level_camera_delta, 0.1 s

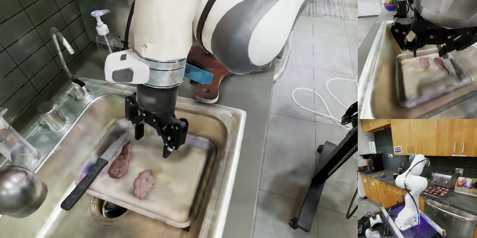R -85 412 260, -20 95 -23, -80 -2 60, 74. Camera 422, -5 78 63, 100 7 0

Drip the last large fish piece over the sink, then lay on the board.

R486524495499495501499
